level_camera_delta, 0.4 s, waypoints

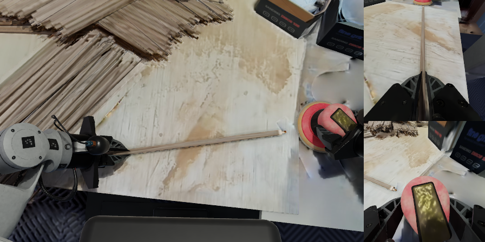R 327 773 172, -34 77 53, 87 4 50, 64. L -126 804 104, 64 76 8, 13 0 -99, 11. Camera 815, 0 98 21, 100 0 0

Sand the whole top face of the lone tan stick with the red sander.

R500500500500500500459 L500500500500500500489
